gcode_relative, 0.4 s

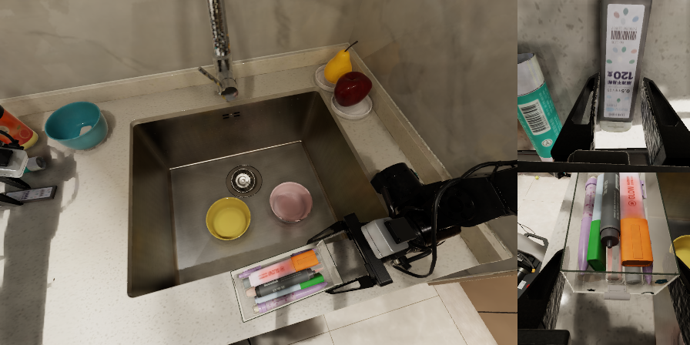R 286 -72 28, -29 89 -35, 95 31 0, 70. L 418 504 13, 3 -15 -99, -99 -16 -1, 29. Camera 228 33 429, 50 0 -87, 0 -100 0

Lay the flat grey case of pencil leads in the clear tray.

T1 G91 G1 X0.0 Y0.0 Z0.0 A0.0 B0.0 C0.0 S63.4
T2 G91 G1 X-2.0 Y-2.6 Z42.1 A0.6 B-1.2 C-0.2 S22.5
